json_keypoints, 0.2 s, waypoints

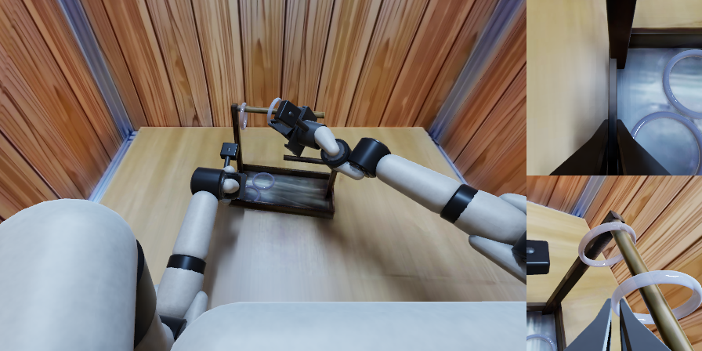R 603 35 229, 63 75 -18, 68 -43 59, 6. L 577 149 34, 66 -10 -75, -16 -99 0, 7. Base. Camera 64 59 605, 69 0 -72, 0 -100 0
{"right": {"points": [527.5, -55.6, 250.6, 594.3, 40.5, 220.8, 612.3, 29.2, 236.3]}, "left": {"points": [498.0, 161.3, 123.3, 574.7, 135.7, 33.6, 578.9, 162.3, 33.7]}, "base": [0.0, 0.0, 0.000]}

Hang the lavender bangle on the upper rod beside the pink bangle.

{"right": {"points": [531.1, -46.9, 241.8, 597.4, 50.9, 218.5, 611.2, 42.3, 230.1]}, "left": {"points": [497.9, 161.4, 123.3, 575.3, 139.3, 33.7, 578.4, 159.1, 33.7]}, "base": [-0.2, 0.2, 0.000]}
